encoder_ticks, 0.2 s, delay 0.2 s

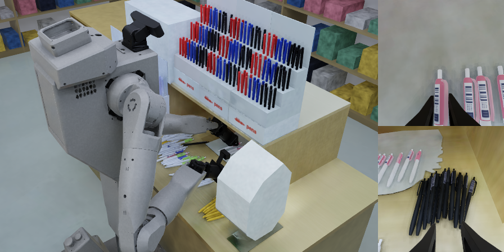R joints 34 -30 13 127 -32 -22 -33, 388 -230 105, 86 -5 -50, -6 -100 0, 27. L joints 18 12 -40 -83 51 41 -41, 640 3 19, 64 -8 -77, -12 -99 1, 16. Camera -575 -1241 1306, 49 66 -56, 81 -59 0
2432,1703,2200,3498,1681,1802,1669,27,2250,2187,1597,1105,2627,2513,1582,16

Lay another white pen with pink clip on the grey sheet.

2432,1703,2200,3498,1681,1802,1669,27,2259,2196,1582,1106,2639,2504,1574,29
